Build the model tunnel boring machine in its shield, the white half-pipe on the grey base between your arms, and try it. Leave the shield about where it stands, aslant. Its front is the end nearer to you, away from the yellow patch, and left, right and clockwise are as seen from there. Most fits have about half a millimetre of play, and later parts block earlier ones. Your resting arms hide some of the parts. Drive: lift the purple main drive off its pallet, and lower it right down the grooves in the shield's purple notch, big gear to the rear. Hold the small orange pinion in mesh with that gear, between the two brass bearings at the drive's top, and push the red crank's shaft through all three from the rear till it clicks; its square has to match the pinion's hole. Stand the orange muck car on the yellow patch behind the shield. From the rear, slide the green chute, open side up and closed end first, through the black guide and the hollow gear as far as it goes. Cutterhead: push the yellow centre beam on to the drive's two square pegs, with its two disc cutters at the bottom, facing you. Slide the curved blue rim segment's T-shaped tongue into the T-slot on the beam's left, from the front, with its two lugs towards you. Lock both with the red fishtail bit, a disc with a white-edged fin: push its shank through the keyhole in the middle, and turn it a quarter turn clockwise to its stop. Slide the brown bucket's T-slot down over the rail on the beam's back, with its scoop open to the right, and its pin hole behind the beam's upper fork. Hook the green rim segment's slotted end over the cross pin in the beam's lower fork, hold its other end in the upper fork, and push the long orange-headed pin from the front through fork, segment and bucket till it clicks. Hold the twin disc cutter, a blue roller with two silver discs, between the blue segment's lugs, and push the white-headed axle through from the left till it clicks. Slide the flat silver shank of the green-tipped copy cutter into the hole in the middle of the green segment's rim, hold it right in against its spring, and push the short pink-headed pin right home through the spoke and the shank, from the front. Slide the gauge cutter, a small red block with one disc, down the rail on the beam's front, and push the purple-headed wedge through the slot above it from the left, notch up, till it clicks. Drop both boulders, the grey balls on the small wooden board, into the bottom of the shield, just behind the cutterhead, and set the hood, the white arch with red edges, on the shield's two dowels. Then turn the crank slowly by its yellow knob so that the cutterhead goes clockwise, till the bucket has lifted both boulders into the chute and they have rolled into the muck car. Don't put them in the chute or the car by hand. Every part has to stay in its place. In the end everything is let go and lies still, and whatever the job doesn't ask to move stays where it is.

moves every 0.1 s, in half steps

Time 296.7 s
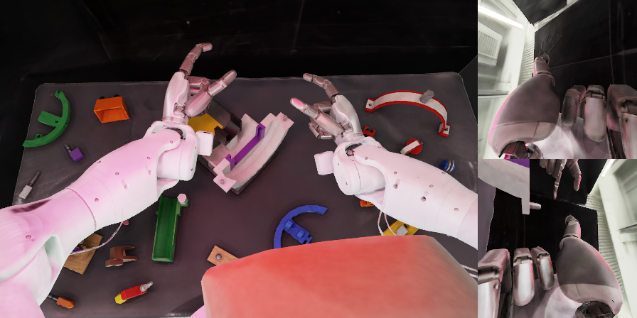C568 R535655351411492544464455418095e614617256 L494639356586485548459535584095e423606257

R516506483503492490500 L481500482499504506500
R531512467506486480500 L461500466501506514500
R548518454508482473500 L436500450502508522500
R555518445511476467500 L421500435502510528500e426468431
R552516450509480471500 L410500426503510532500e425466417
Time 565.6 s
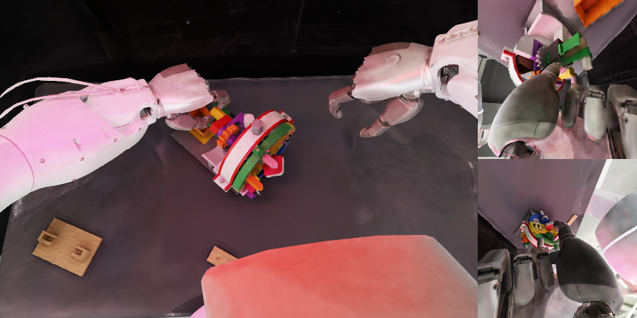C568 R552627319490599492572502431042e629585251 L489651338538591519557462573017e424571262

L506480505
L504482502
L502482500
L500480498
L498482498
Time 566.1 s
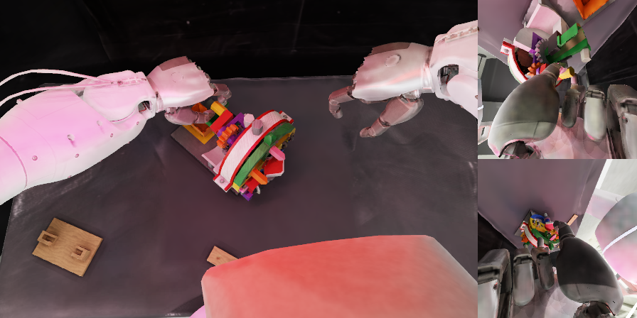C568 R552627319490599492572502431042e629585251 L489646338538590519556461573017e423569261

L498484496
L497484494
L495484494
L495486494
L493486491
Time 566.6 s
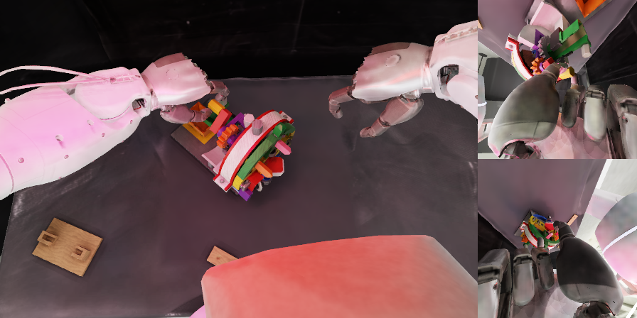C568 R552627319490599492572502431042e629585251 L488643337538590519556461573017e421567259

L493488491
L491490491
L491492489
L493494491
L493496493
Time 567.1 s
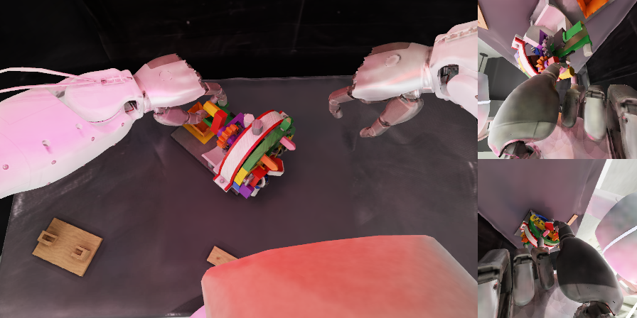C568 R552627319490599492572502431042e629585251 L486640335538590519556461573017e418565256

L495498494
L495498494
L495498494
L495498494
L496500496e491508493
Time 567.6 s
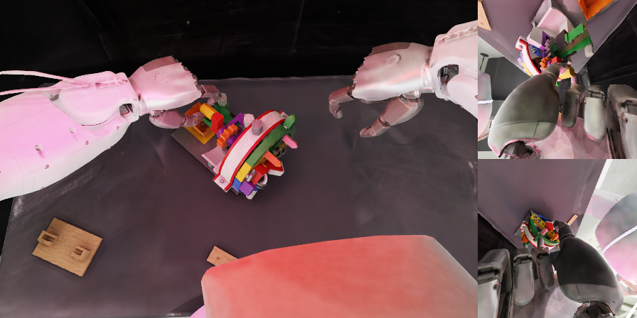C568 R552627319490599492572502431042e629585251 L485640333538590519557461573017e417565254

L496500496e491508493
L494500495
L495500494
L495500494
L496500496
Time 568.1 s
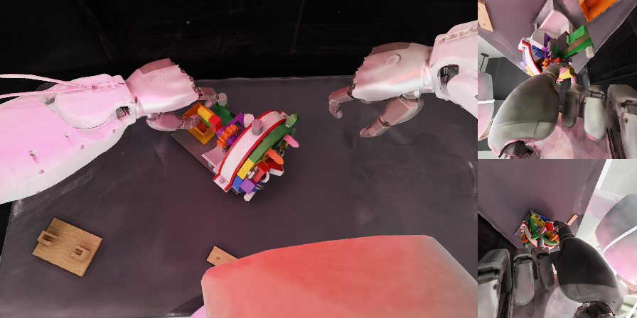C568 R552627319490599492572502431042e629585251 L483640332538590519556461573017e415566253

L496500496
L496502496
L494502495
L496500496
hold
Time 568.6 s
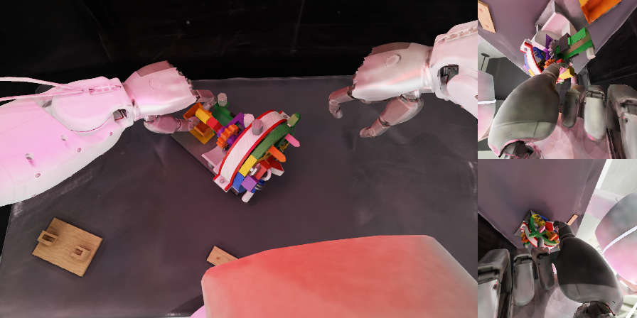C568 R552627319490599492572502431042e629585251 L482640331538590519557461573017e414566252

hold
hold
hold
L498502498
L496502496
L496502496
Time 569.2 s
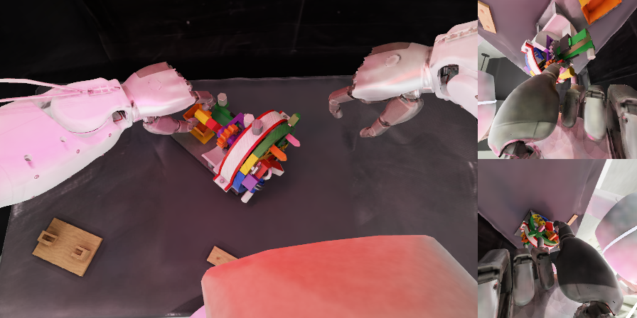C568 R552627319490599492572502431042e629585251 L482641330538590519557461573017e414566252

hold
hold
hold
hold
L500500500500500500514
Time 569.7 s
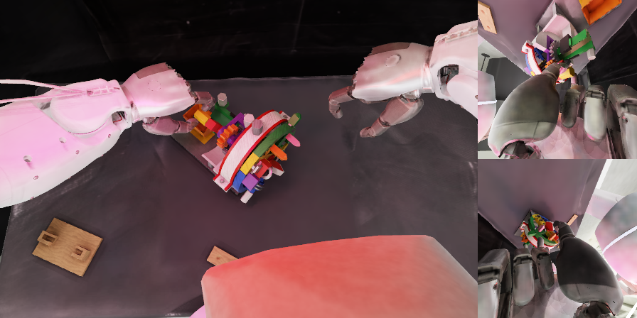C568 R552627319490599492572502431043e629585251 L482641330538590519557461573018e414566252

hold
L500500500500500500495
L500498502500500500490
hold
hold
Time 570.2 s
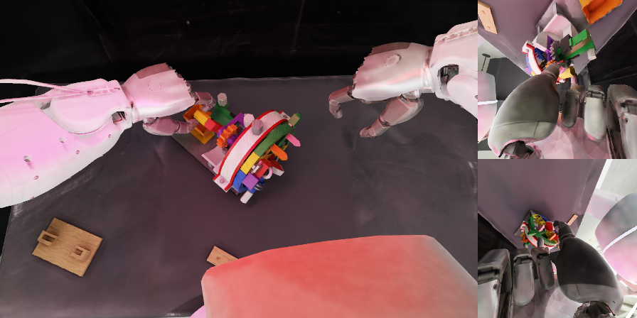C568 R552627319490599492572502431043e629585251 L482641330538591518557461572018e414566251

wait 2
L498500502500500500511
L496498502500500500511
L490484497500500500506
L486472495
L472464496
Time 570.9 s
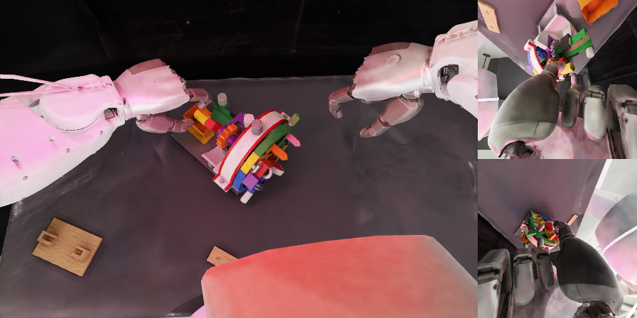C568 R552627319490599492572502431043e629585251 L479637330538591518557461572026e412565249

L456462494502496500500
L450474498502494500517
L448486501502494502517
L442490501502496502507
L438488501
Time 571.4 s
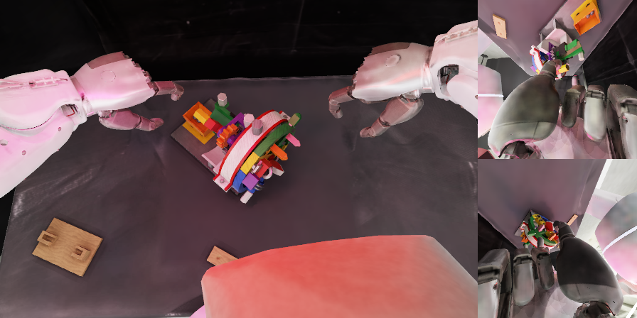C568 R552627319490599492572502431043e629585251 L465631329536591521555461574042e407564241

L444490501500502500500
L452492502498506498500
L470494501498506498500
L484496501498504498500
L494498499
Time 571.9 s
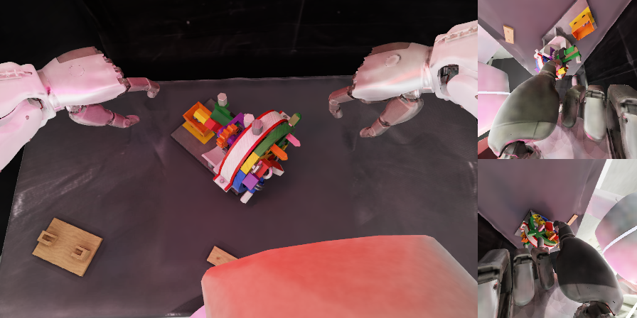C568 R552627319490599492572502431043e629585251 L456629329538590519556461573042e405566239

L496502500
hold
hold
hold
hold
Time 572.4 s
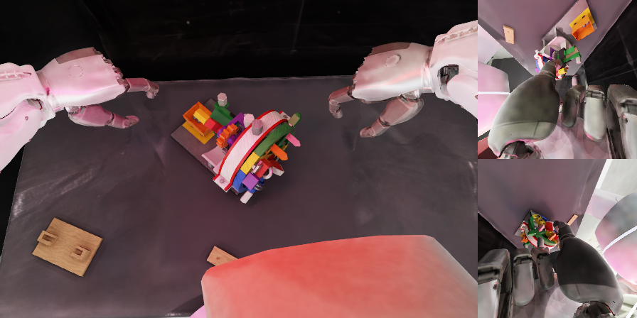C568 R552627319490599492572502431043e629585251 L456629329538590519556461573042e405566239

hold
hold
hold
hold
hold
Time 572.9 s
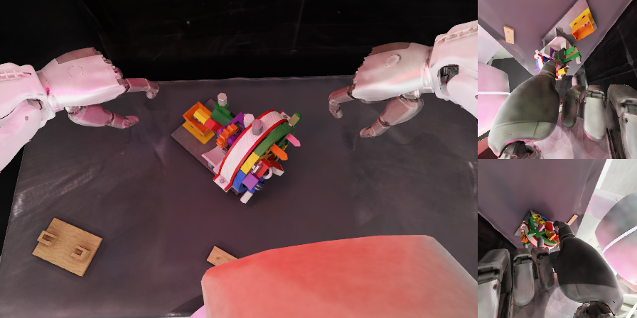C568 R552627319490599492572502431043e629585251 L456630329538590519556461573042e405566239

hold
hold
hold
hold
hold
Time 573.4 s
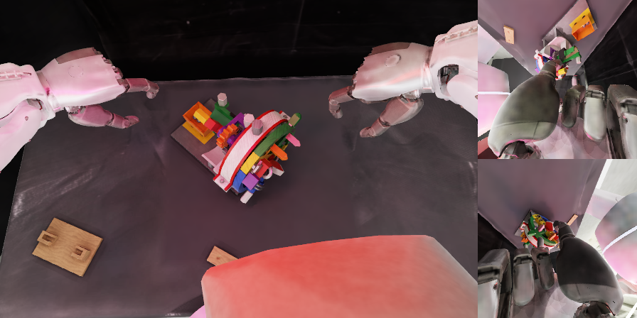C568 R552627319490599492572502431043e629585251 L456630329538590519556461573042e405566239

done
